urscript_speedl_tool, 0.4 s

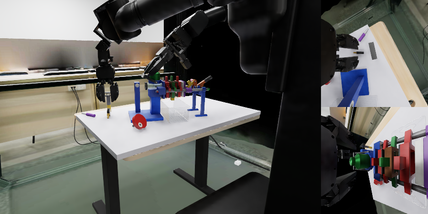R -75 119 966, -69 71 -16, 23 0 -97, 82. L -253 231 979, 0 100 8, 99 -1 11, 28. Camera 313, 0 26 96, 100 0 0

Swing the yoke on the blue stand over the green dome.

speedl(in_tool([0.003, 0.000, 0.014, 0.02, -0.01, 0.01]), a=5) # right
rq_move(18) # right
speedl(in_tool([0.000, 0.000, 0.000, 0.00, 0.00, 0.00]), a=5) # left
rq_move(168) # left
